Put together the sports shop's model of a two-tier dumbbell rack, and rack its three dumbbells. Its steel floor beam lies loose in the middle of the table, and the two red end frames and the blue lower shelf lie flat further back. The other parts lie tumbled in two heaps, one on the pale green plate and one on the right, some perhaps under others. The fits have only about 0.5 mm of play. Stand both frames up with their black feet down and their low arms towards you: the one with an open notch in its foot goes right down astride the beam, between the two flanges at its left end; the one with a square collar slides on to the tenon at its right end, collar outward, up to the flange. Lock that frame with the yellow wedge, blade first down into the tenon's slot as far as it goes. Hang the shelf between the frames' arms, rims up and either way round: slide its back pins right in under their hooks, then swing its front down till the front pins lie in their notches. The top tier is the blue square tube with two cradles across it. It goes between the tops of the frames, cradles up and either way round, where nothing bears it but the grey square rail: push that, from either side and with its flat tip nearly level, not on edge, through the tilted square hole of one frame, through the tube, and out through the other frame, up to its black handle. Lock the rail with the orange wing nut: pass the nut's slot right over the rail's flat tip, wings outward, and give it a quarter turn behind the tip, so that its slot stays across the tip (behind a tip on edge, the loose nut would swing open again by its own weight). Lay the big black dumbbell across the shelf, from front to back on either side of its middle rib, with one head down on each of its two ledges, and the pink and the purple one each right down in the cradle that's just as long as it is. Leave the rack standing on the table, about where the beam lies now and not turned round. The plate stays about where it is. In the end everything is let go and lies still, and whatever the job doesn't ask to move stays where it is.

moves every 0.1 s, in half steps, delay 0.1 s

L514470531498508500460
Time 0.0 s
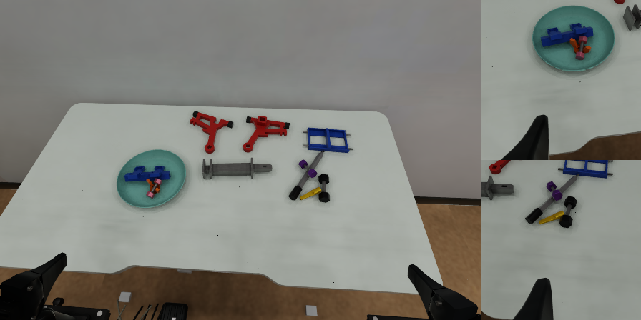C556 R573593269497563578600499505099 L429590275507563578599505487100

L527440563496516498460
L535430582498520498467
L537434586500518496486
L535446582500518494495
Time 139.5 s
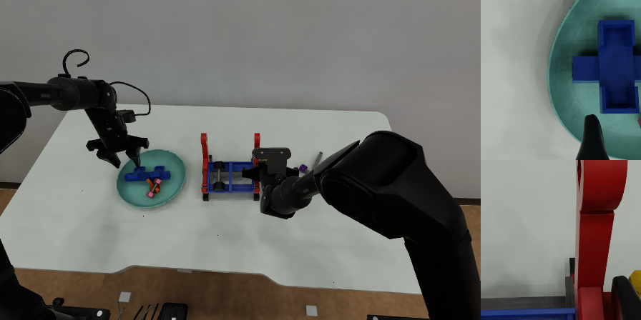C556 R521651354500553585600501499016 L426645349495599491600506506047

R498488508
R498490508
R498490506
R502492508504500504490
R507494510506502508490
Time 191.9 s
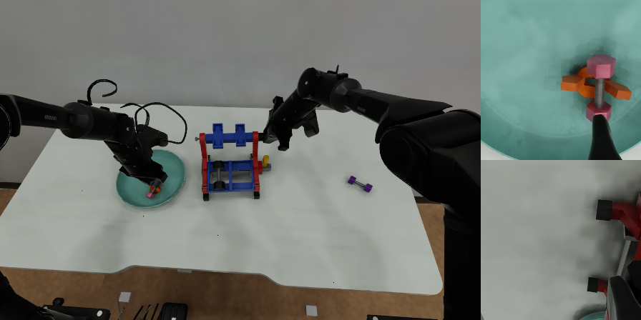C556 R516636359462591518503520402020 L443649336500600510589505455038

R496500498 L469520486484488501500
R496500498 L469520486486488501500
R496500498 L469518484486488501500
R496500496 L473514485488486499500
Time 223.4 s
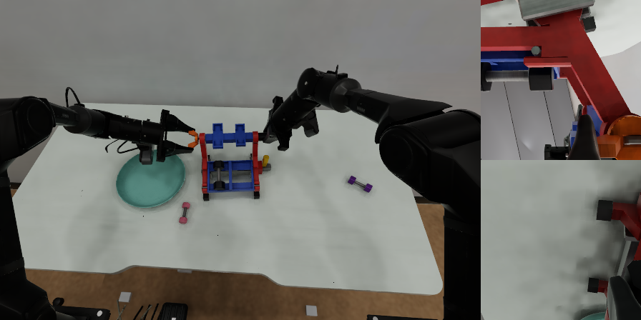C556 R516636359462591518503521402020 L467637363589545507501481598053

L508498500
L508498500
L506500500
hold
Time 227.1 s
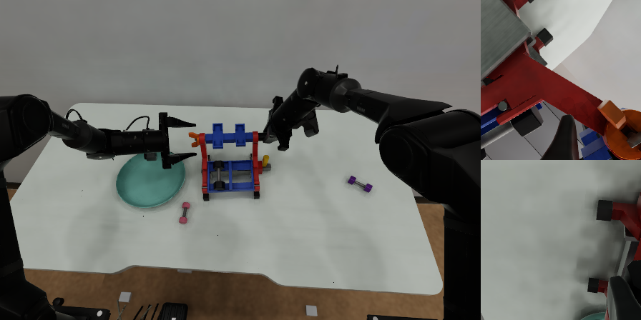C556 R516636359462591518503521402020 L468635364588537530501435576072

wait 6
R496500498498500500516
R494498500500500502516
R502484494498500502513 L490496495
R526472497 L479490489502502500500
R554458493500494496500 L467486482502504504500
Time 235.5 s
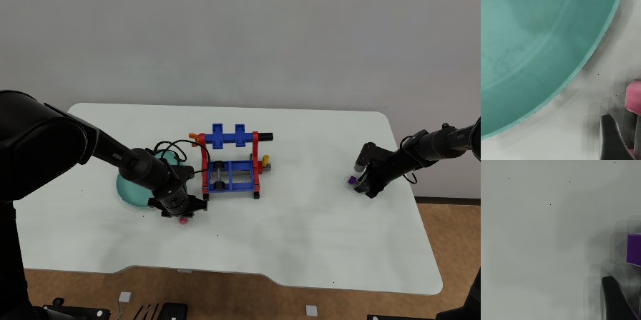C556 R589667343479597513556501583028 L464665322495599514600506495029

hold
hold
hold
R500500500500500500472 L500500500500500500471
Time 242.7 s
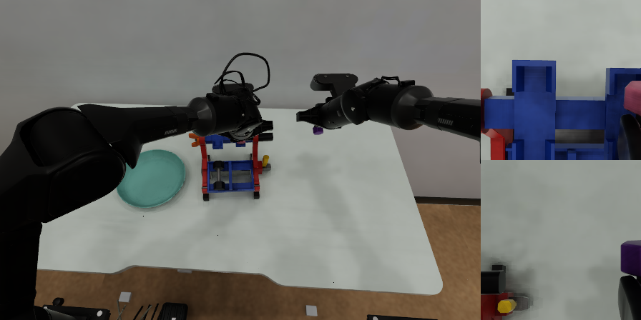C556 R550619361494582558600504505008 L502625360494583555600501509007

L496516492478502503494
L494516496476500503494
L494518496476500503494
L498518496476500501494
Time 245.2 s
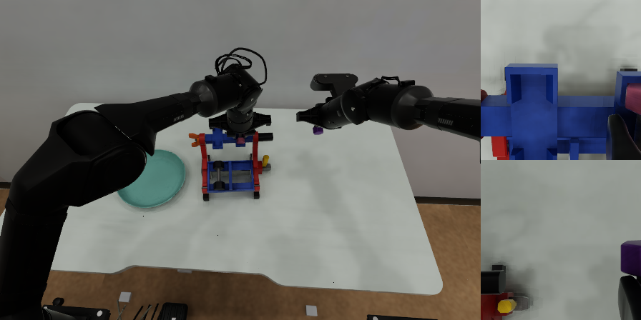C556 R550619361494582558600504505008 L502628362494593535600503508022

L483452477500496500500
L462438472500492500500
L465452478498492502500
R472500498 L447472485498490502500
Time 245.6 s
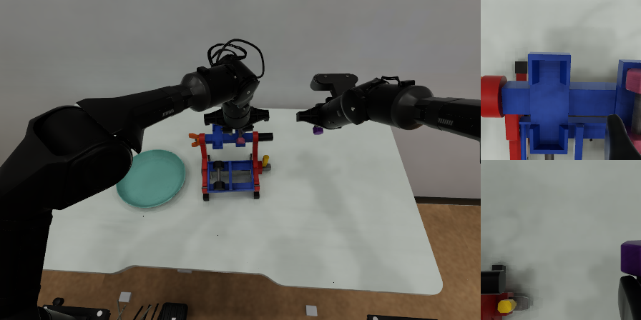C556 R550619361494582558600504505008 L499621360494593536599503510023

R442502495 L427488490498486504500
R424502494 L413492491498482504500
R416508495 L412492495498482502500
R418514494 L408492495500482502500
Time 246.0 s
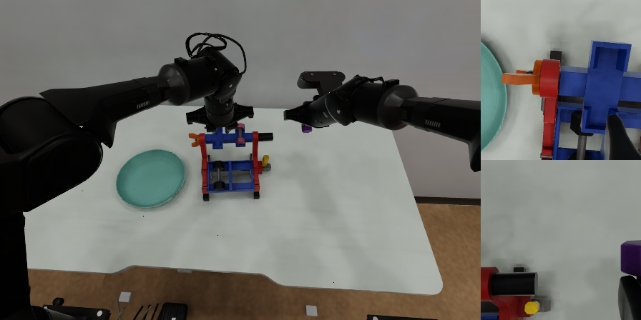C556 R541617361493580559600504506008 L488619358490594532598505517023

R418518494 L409494493498484504500
R416518495498502498493 L409494491498482504500
R416516497 L409496491498482504500
R416516497 L407498491498482504500
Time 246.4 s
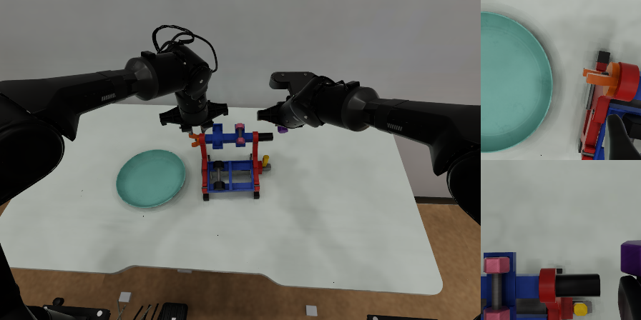C556 R526617360493580560600505506008 L473618357485595529596507527023

R418516496500502498493 L407498489498484504500
R418516494 L409498489498484504500
R418516494500502498493 L409498487498484504500
R417518492 L411500487498484504500
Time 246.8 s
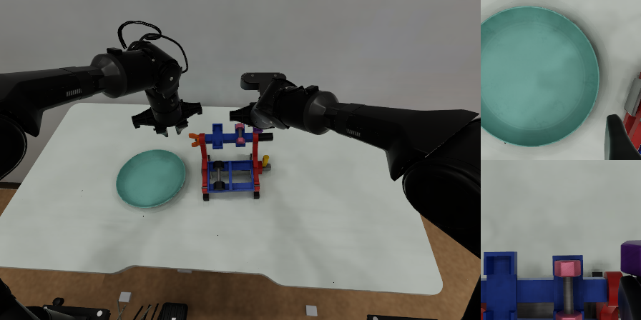C556 R511617360493579561600505506008 L458617355480595525592510537023

R417518490500502496493 L411500485498484504500
R419520490 L413500485496484504500
R450518493 L441500489498492504500
R466524494500502496493 L445502491498492504500
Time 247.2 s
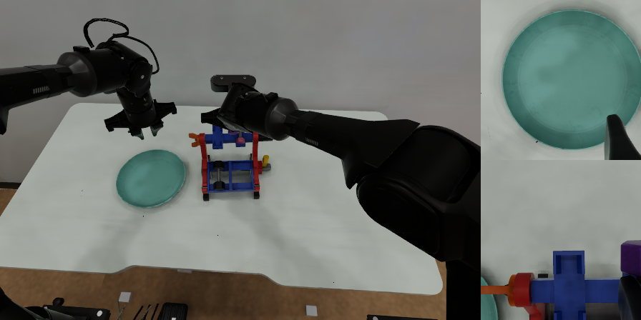C556 R496617359492578562600505506008 L443617354477595520588512546023

R476526497 L449502489496492504500
R478528499 L447502489496492504500
R480528499 L449502489496492504500
R482526497 L457502488496494502500
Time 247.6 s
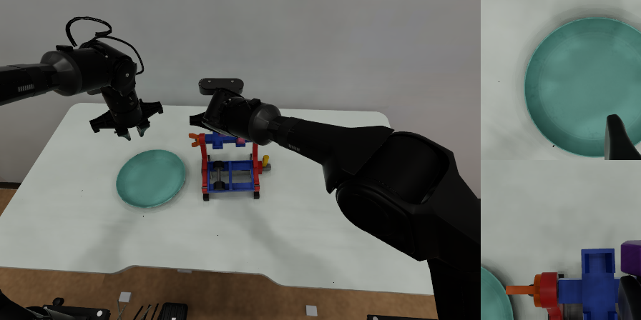C556 R491619359493578563600505505008 L436618353474595518585513551023

R486524499 L467502488
R492520498 L475502489498498502500
R496524500 L485502489
R498528502 L493502490
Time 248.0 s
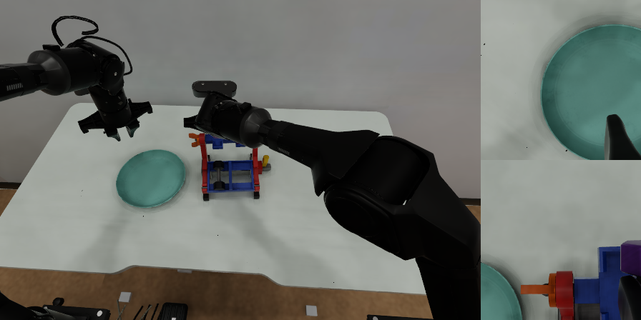C556 R488620359493578563600505505008 L430618353473595516584514553023

R500532502498500498493 L495502490
R500534502 L496502492
R500528502 L496502492
R502526502 L498500492
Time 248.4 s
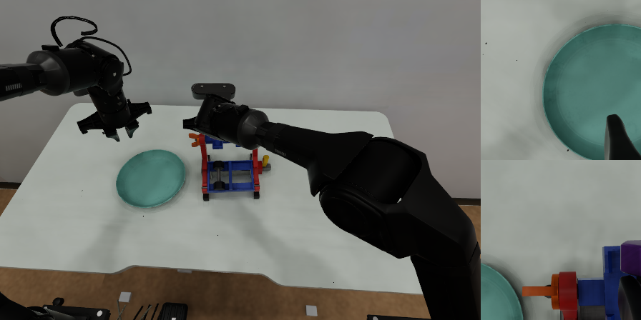C556 R487622360493578563600506505008 L430618352473595516584515553023

R502522500 L498500494
R504520500
R504518502
R504518500
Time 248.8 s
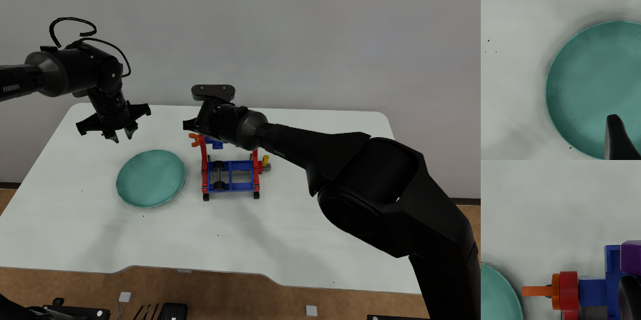C556 R487623360493578562600506505008 L430618351473595515583515553023

R504516500
R502512500
R502508500
hold
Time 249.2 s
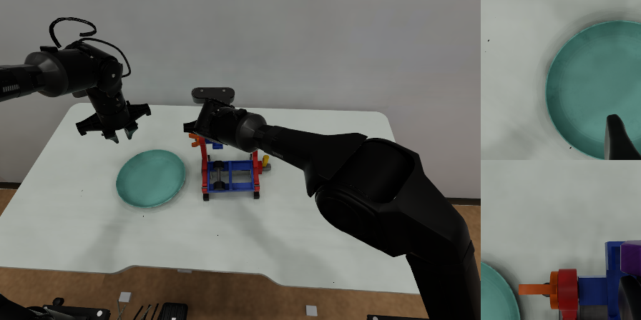C556 R487625360493578562600505505008 L430618351473595516584515553023

hold
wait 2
R500502502502500500493
R500506504
R500510504
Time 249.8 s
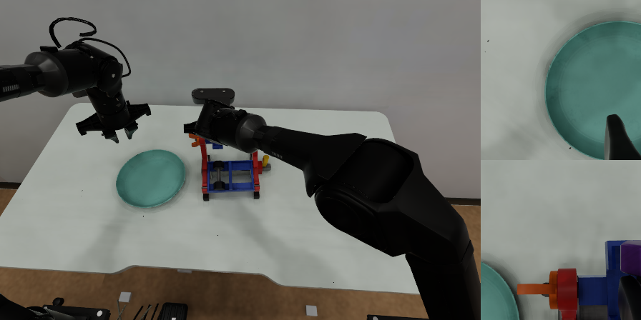C556 R488625360493578562600504505008 L430618352473595516584515553023

R500512504502498502493
R500512502
R500512504
R498502498
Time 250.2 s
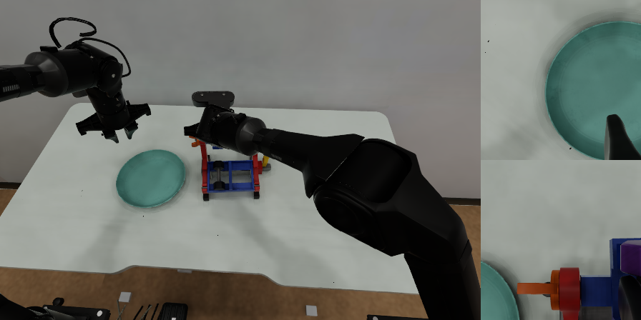C556 R487627360492577563600505507008 L430618352473595516584515553023

R496494492502500502493
R497494488
R499494486500498500493
R499496488496498498493
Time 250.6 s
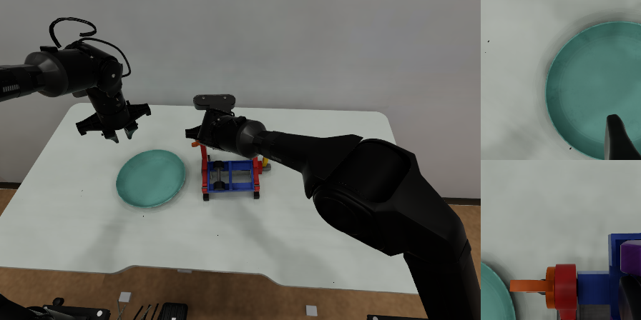C556 R488629359492577563600505506008 L430618352473595516584515553023

R503502488490500495493
R503506488484500495493
R503508490478500495493
R506512494478500495493
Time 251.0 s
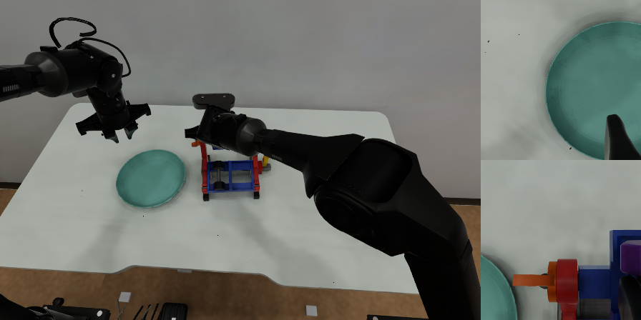C556 R487629358493580560600504507008 L430618352473595516584515553023

R506512498478500497493
R508510502480502497493
R506510504482502499493
R504508508486502499493
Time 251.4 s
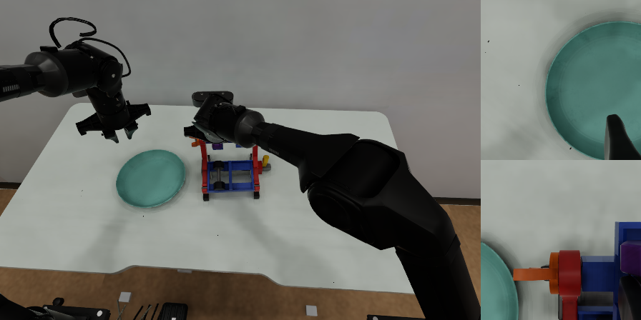C556 R487630358493586551600504506008 L430618352473595516584515553023

R503508512490502501493
R503508512494502500493
R502508508
R502508502
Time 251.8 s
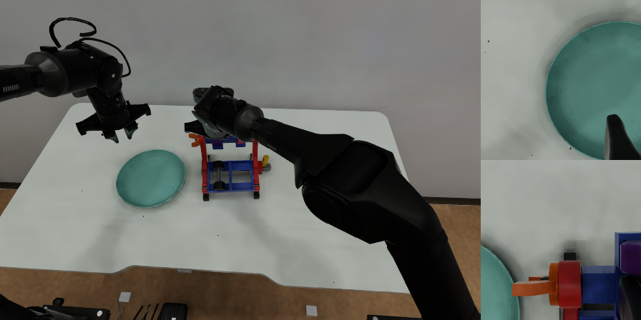C556 R487630360494587548600505505008 L430618352473595516584515553023

hold
hold
hold
hold
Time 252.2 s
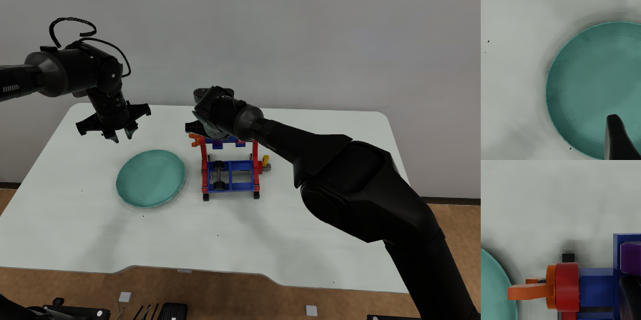C556 R487631360494587548600504505008 L430618352473595516584515553023

hold
hold
hold
hold
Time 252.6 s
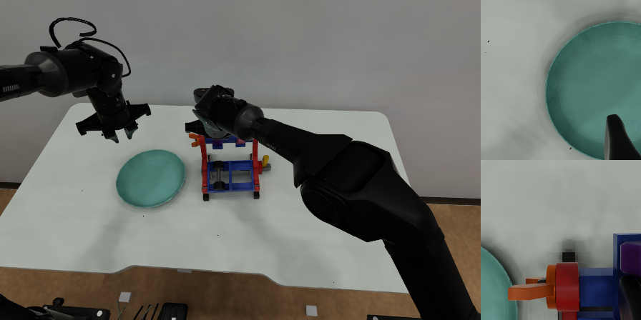C556 R487631360494588547600505505008 L430618352473595516584515553023

R502498498500500500514
R502494498502500500508
R503482490
R503472482
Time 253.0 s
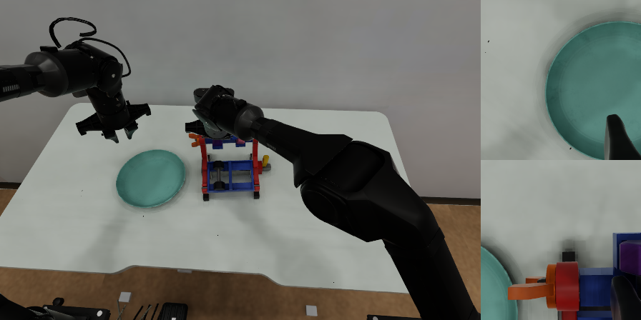C556 R488631360494588547600504505016 L430618352473595516584515553023

R523452477502504498500
R543438474502508498500
R567448480502512498500
R584466491500516498500
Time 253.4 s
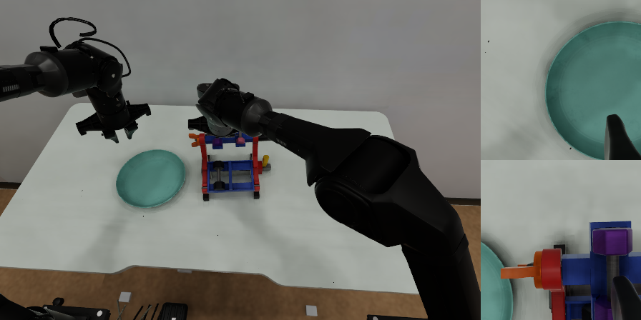C556 R491624356495588547600504503016 L430618352473595516584515553023

R588482501500516498500
R593488507500518496500
R592490505500518496500
R592488505500518496500
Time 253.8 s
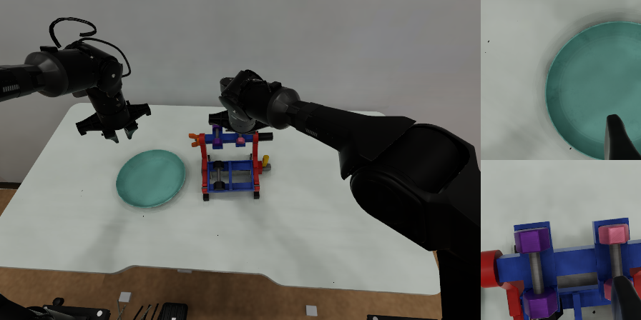C556 R505621355501589545600502494016 L430618352473595516584515553023

R592490503500518498500
R592492503500518498500
R592494503500516498500
R592494503498516498500
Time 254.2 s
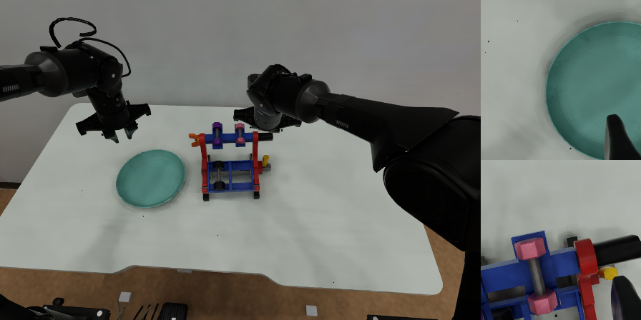C556 R520620355507590543599500484016 L430618352473595516584515553023

R592494501498516496500
R590494499498516496500
R590496495496516496500
R592498493496516496500
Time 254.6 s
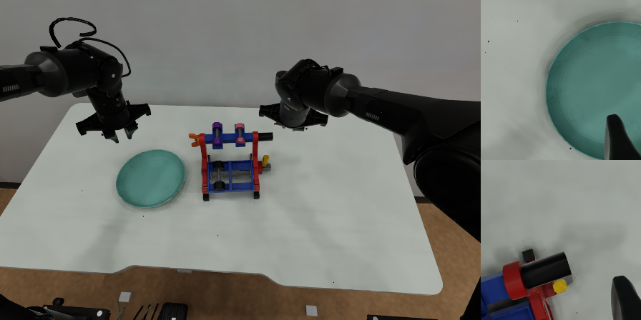C556 R535619355513590541597498475016 L430618352473595516584515553023

R586498493496514496500
R566498492496512496500
R554498493496510496500
R546500494496508498500
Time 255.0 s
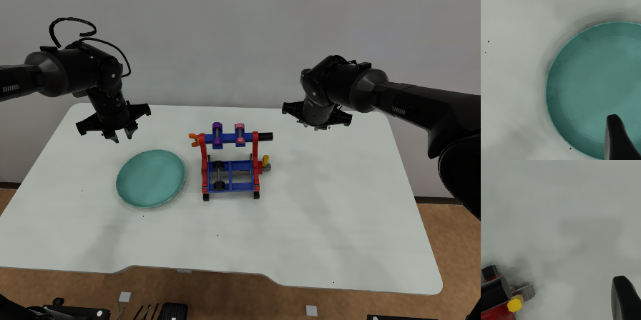C556 R547619355517591538594496467016 L430618352473595516584515553023

R544502494496508498500
R540502494496506498500
R534500492498506498500
R528500492498504498500
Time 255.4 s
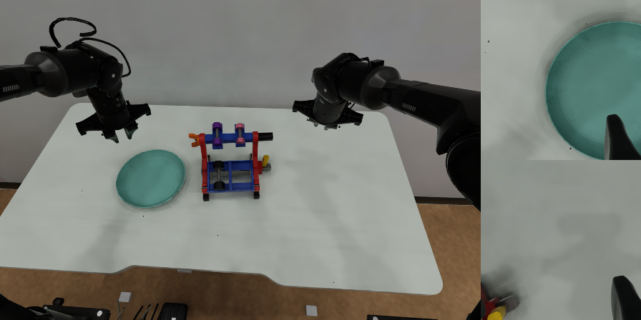C556 R553619355519591536593495463016 L430618352473595516584515553023

R524500493498504498500
R524500493498504498500
R524500493
R522500493498504498500
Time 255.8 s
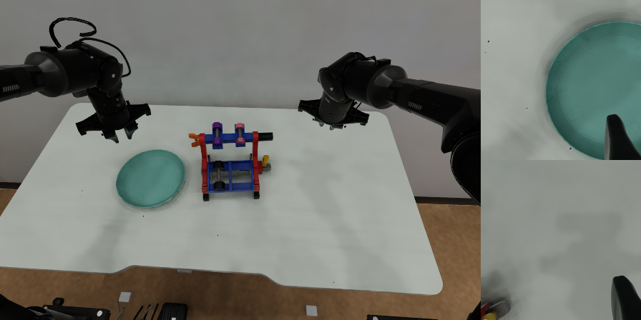C556 R557619355520591535592494462016 L430618352473595516584515553023

R516500493
R510498493
R508498492
R508500492
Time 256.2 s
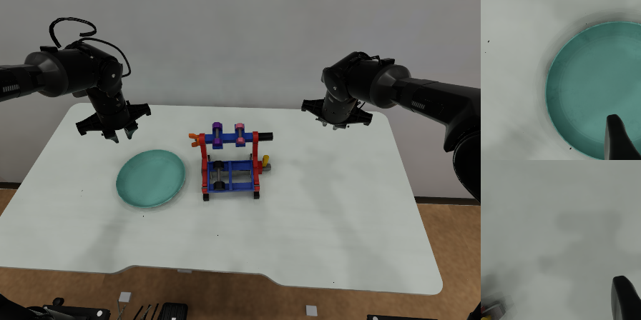C556 R558619355521591535592494461016 L430618352473595516584515553023

R506498492
R506498492
R506500494
R504500496
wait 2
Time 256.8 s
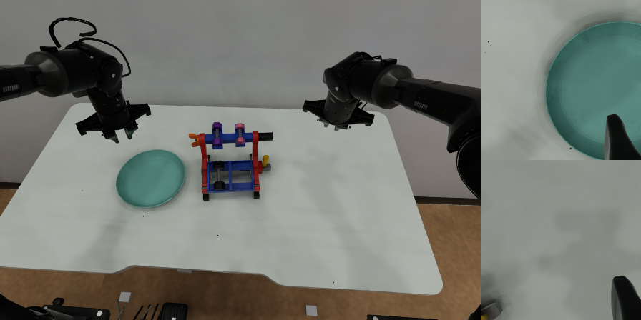C556 R559619355521591534592493460016 L430618352473595516584515553023

hold
hold
hold
hold
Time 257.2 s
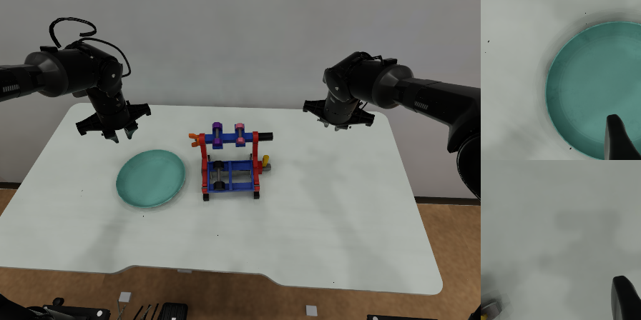C556 R559619354522591534591493460016 L430618352473595516584515553023

hold
hold
hold
hold
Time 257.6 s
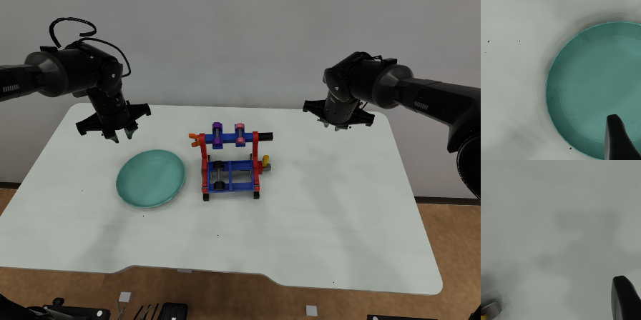C556 R559619354522591534591493460016 L430618352473595516584515553023

hold
hold
hold
hold
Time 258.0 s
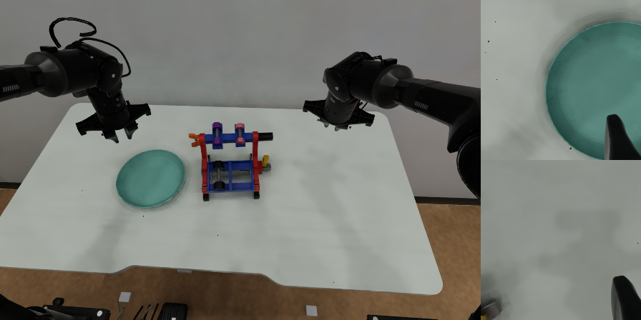C556 R559619354522591534591493460016 L430618352473595516584515553023

done
